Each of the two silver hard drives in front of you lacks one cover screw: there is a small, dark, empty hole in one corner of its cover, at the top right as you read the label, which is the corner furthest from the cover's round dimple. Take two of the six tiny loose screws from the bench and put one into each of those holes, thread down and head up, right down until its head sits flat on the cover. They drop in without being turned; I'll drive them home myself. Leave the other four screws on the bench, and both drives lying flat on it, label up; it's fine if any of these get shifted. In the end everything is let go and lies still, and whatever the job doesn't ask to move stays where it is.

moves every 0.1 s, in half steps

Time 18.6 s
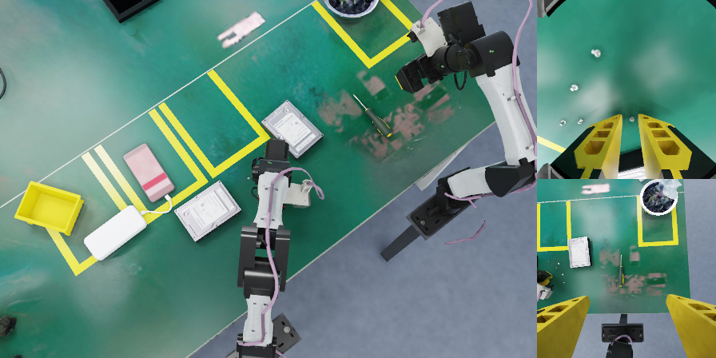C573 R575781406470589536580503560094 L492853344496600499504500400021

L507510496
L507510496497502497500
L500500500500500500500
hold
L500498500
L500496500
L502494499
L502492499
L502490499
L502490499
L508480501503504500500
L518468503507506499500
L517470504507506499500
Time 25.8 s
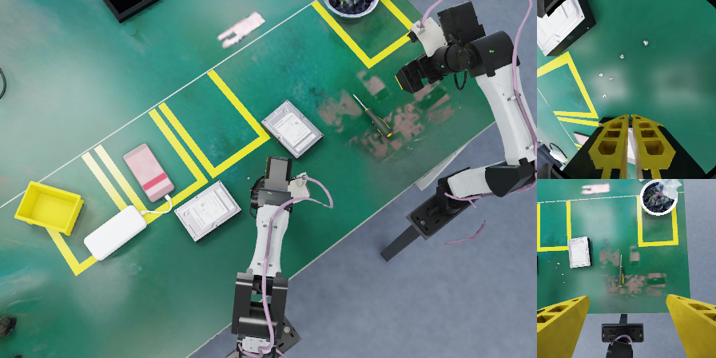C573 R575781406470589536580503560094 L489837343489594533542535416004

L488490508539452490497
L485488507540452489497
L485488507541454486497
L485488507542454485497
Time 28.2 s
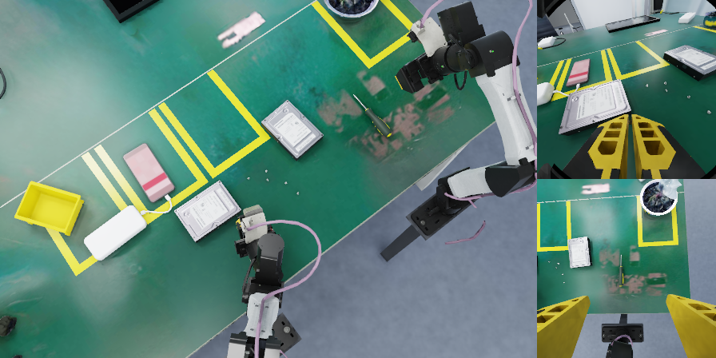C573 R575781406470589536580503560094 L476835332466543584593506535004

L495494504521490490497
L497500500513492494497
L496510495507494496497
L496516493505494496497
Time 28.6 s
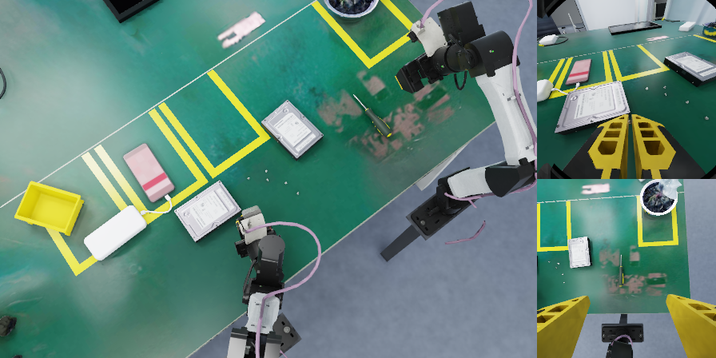C573 R575781406470589536580503560094 L476835332465541584593502537004

L496514493503496497497
L496510495504496499497
L497504497507496499497
L497504497507496499497
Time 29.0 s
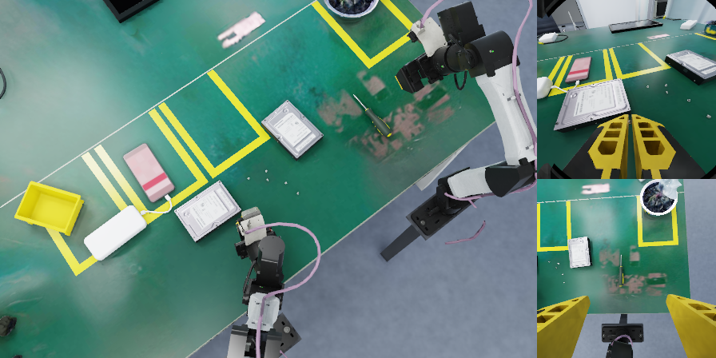C573 R575781406470589536580503560094 L476836331465541584593502538004

L497502497504496499497
L496502498504496499497
L496502498504496499497
L496502498504498499497
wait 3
L499492514514500498497
L498482531521502497497
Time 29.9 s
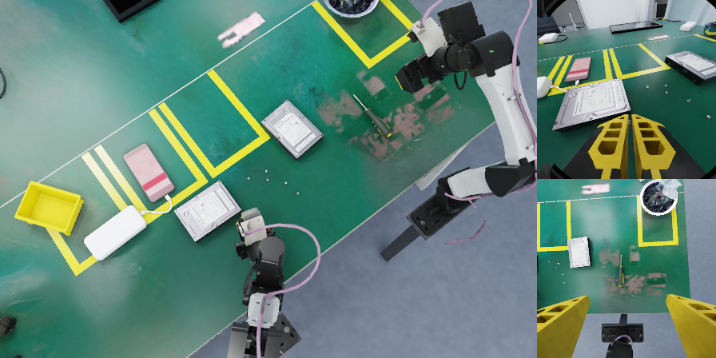C573 R575781406470589536580503560094 L476837332465540585592501538004

L490488546524502497497
L482490553524500497497
L485486550521502500497
L491480542518502500497
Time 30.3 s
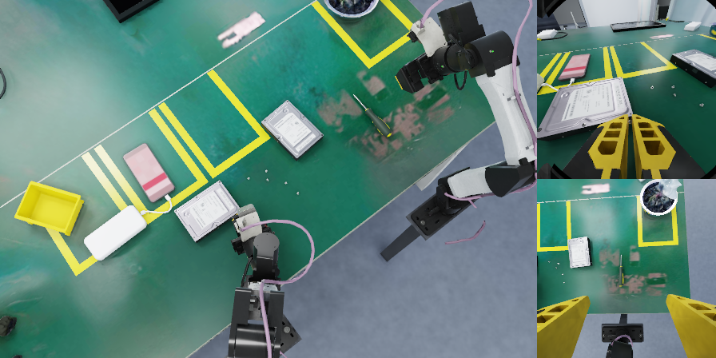C573 R575781406470589536580503560094 L473841336464538585592499540004

L496478535517502501497
L497492524511502501497
L496502517504500502497
L495502515
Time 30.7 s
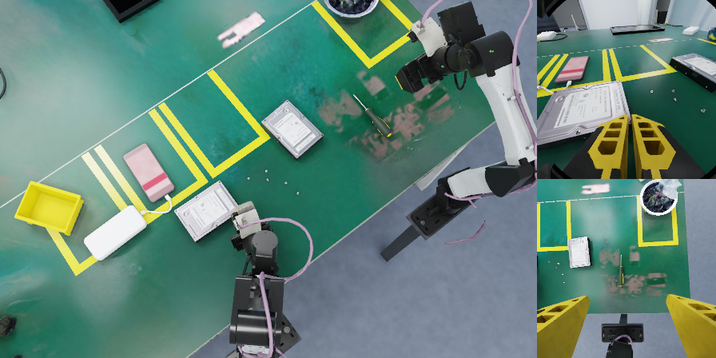C573 R575781406470589536580503560094 L473842338464537586592498539004

L495500515504500502497
L493504514501500502497
L493504514
L496498514
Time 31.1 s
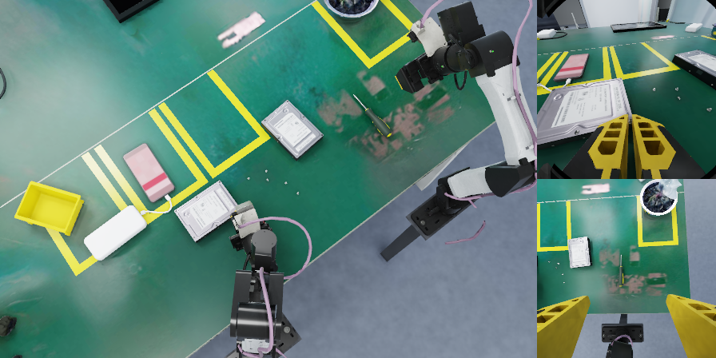C573 R575781406470589536580503560094 L472844338463538585592499540004

L498496513
L499490514
L499490514
L499490511
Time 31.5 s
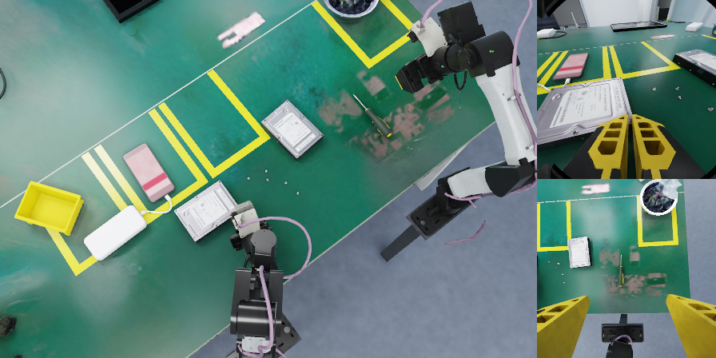C573 R575781406470589536580503560094 L472844338463538585592499540004

L499492511
L499492511
L499492511
L499492511
L499492511
L499492511
L499492511
L499492511
L498494510
L500496506
hold
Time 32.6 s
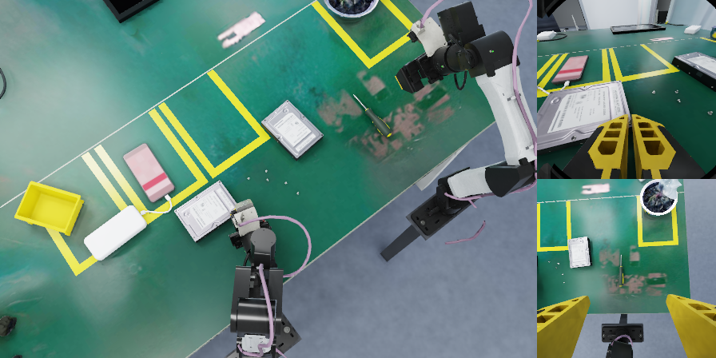C573 R575781406470589536580503560094 L472844340464537586592499540004

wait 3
L500500500497500500497
L500502497
L500504497
L500508494
L500510494494500500497
L500514494493500501497
L499516493492500499497
L499520493492500499497
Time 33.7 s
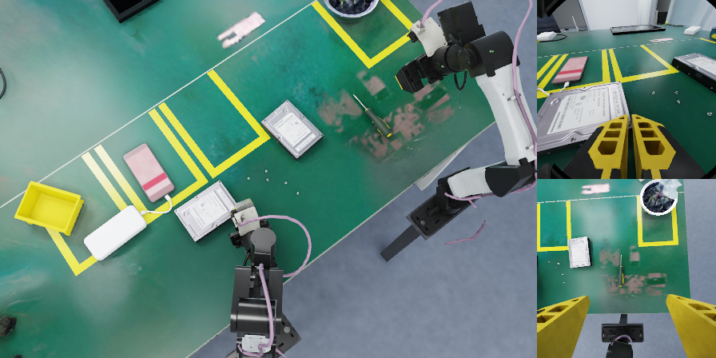C573 R575781406470589536580503560094 L472844340464536586592499540004

L499522493490500501497
L499522493490500501497
L499520493492500499497
L499520493492500499497
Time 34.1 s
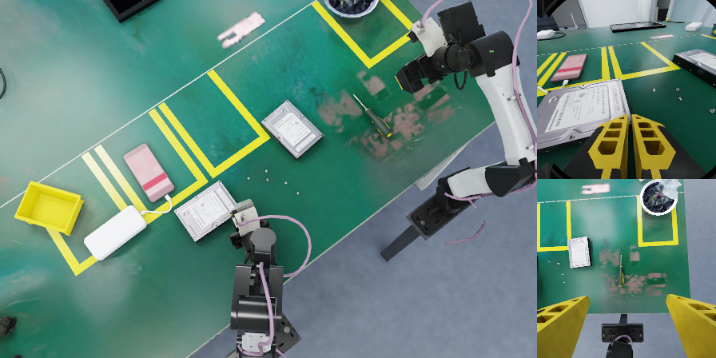C573 R575781406470589536580503560094 L472845340464538585592499539004

L499522493490500501497
L498522491490500501497
L499524490490500501497
L499526490489500499497
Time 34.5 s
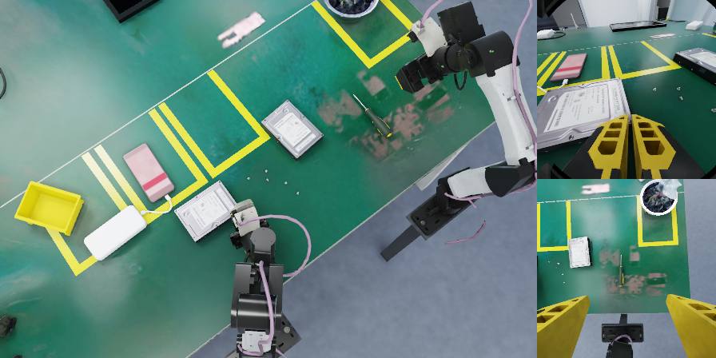C573 R575781406470589536580503560094 L472845340464538585592500540004

L501528489487500501497
L499532487486500499497
L499534487486500499497
L500500500500500500497
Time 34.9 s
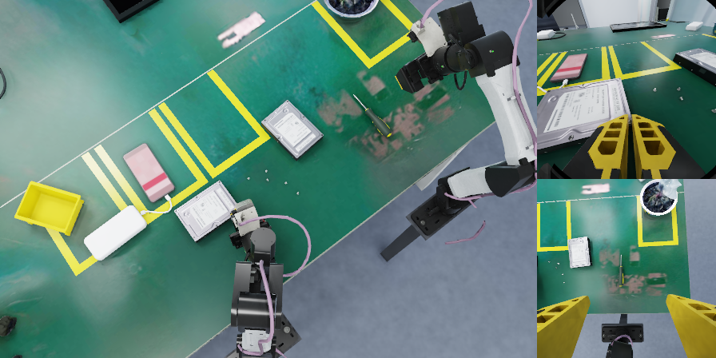C573 R575781406470589536580503560094 L472845340463538585592500540004

hold
hold
hold
L500502500500500500517
L500502500500500500517
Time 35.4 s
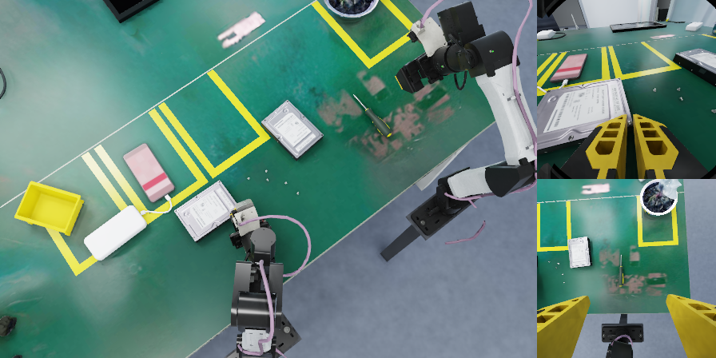C573 R575781406470589536580503560094 L472845340463537585592500540014

L502502499500500500513
hold
hold
hold
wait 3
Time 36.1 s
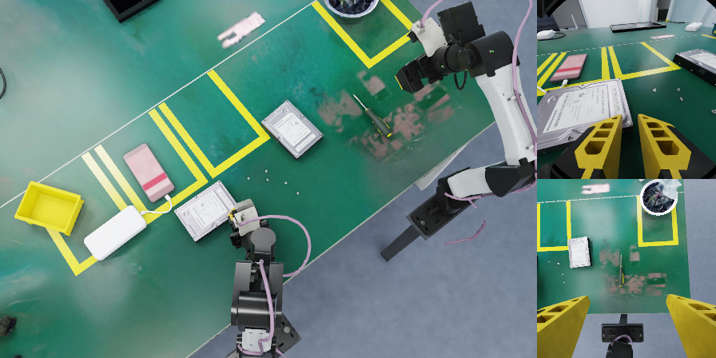C573 R575781406470589536580503560094 L472845340463537585592499540020

hold
R492506497502492496460 L498490501503500500500
R483512493505484493460 L498478504507500499500
R469528482505470488460 L498458507513500499500
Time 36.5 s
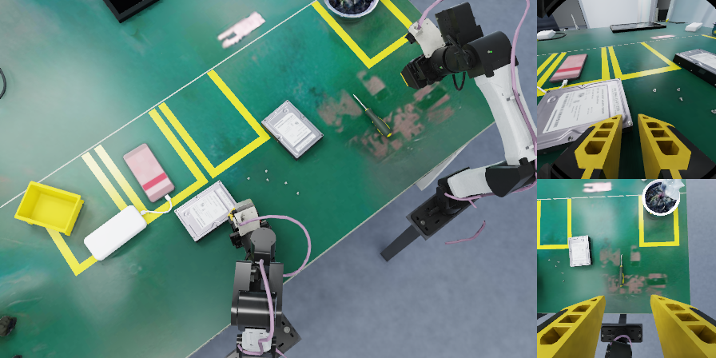C573 R573782405470589534578501563050 L472845340463537586592499540020

R458538473505460485465 L501438510520500499500
R450542464508454485475 L497458497502500499500
R447540461511452485492 L494494481477500501500
R446538459511450485500 L485494471464500502500
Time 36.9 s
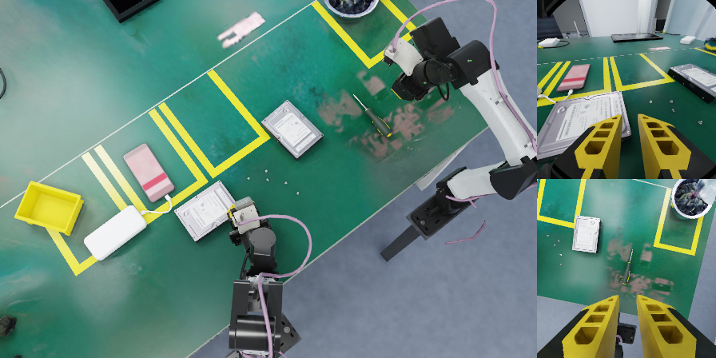C573 R565790398470592527560496580021 L471837340463534587592498540020

R445538461511450485500 L477484467460500500500
R446538462509452486500 L465468466466500498500
R447540464509454486500 L460464466469500498500
R461528476508466491500 L472490468470502497500
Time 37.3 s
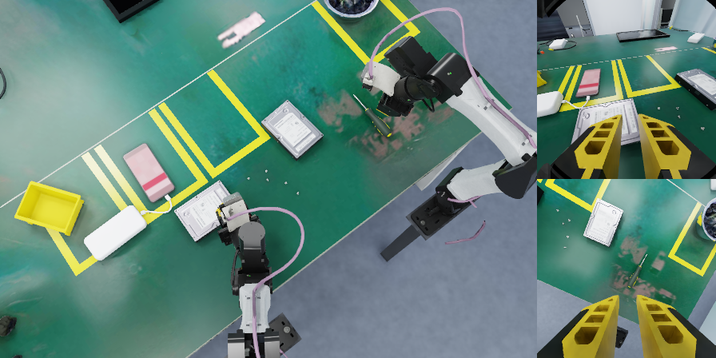C573 R556796391470593522537490592021 L464826338460539583590500543020

R459532477506466489500 L468496467472504495500
R455538473505462488500 L461488468476504494500
R462536475504468489500 L465482475482504494500
R459540472505464488500 L462470478488504495500
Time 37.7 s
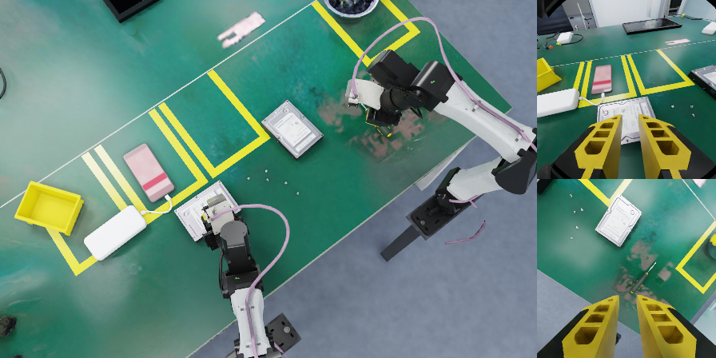C573 R550800386471594518519487597021 L457824334459547579589502545020

R455540470505460488500 L458472473486504493500
R462534475504466489500 L465480475486502493500
R461538473504466489500 L462472475489502494500
R459540472505464488500 L459468474491502492500
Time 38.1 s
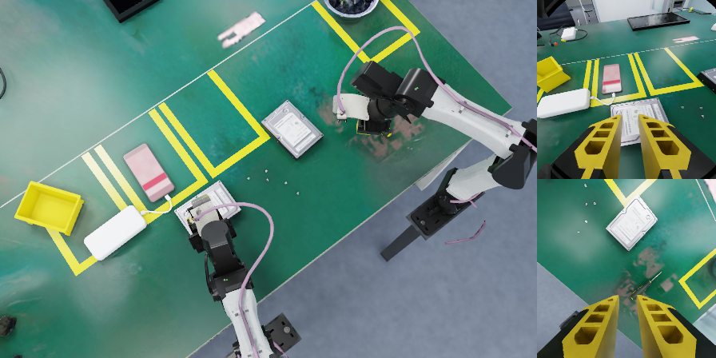C573 R544805381472595515501485599021 L448820330459552575588502547020

R464536471505466490500 L462470475493500492500
R460542469505462488500 L459456480499496496500
R458546467505458488500 L461448486503494500500
R466538474504466489500 L471454491
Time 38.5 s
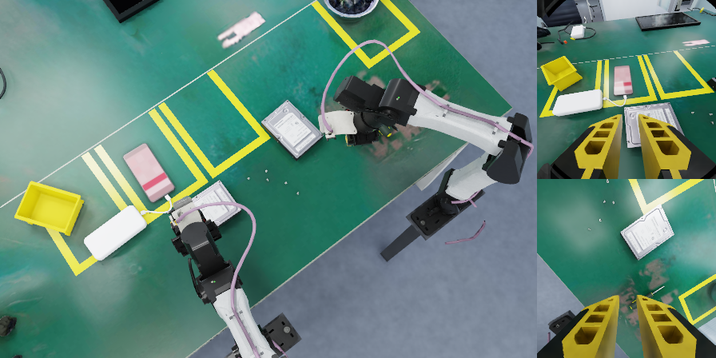C573 R537810376474596511481484597021 L440814328455552572585501552020

R464542471505462488500 L483468493
R461544468505458488500 L502486496
R452552457507450486500 L507492496
R448558455505446485500 L506490498
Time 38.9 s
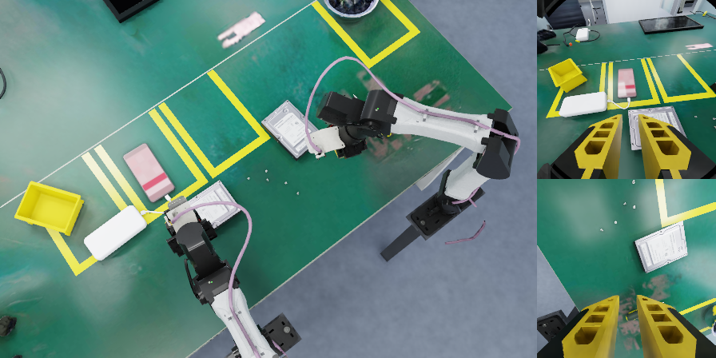C573 R530817370478597508460484590021 L438813327454552572585501553020

R450556458507446486500 L504488499
R450552461508444488500 L504488499
R449548462509444489500 L504488499
R447546464508444491500 L504488499
